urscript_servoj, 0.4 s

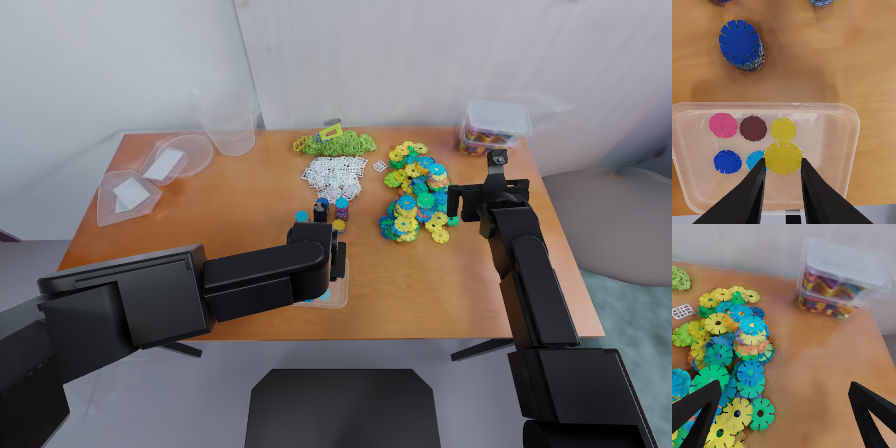R joints -5 9 0 -87 1 0 34, 605 -277 130, 85 -10 -52, -2 -99 17, 99. L joints 33 -18 -80 94 52 70 -67, 442 56 64, 10 -1 -99, -6 -100 1, 27. Torso joints 16. Base. Camera 219 25 641, 50 0 -87, 0 -100 0
servoj([-0.0885, 0.1595, 0.0014, -1.5116, 0.0130, -0.0022, 0.5889]) # right
rq_move(1) # right
servoj([0.5733, -0.3094, -1.3931, 1.6447, 0.9056, 1.2183, -1.1707]) # left
rq_move(186) # left
set_torso([0.016])
set_base([0.000, 0.000, 0.0000])

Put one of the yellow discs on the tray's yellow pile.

servoj([0.5320, -0.3031, -1.3709, 1.5904, 0.9085, 1.1754, -1.1170]) # left
rq_move(192) # left
set_base([0.000, 0.000, 0.0003])
